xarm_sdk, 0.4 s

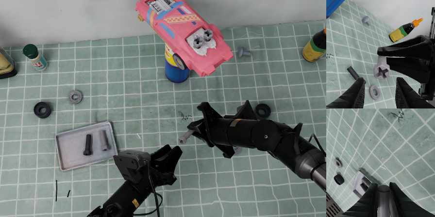R 309 -49 132, 33 57 -75, -68 -41 -61, 11. L 255 15 147, 66 -70 -26, -32 -58 75, 29. Camera 91 49 953, 32 -3 -95, -10 -100 0
right.set_servo_cartesian([308.7, -49.0, 132.0, -141.0, 14.3, -47.5])
right.set_gripper_position(90)
left.set_servo_cartesian([255.0, 14.7, 146.6, 109.3, -37.2, 31.1])
left.set_gripper_position(245)

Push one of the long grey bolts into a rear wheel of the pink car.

right.set_gripper_position(0)
left.set_servo_cartesian([268.4, -1.6, 141.8, 106.7, -35.7, 33.6])
left.set_gripper_position(252)
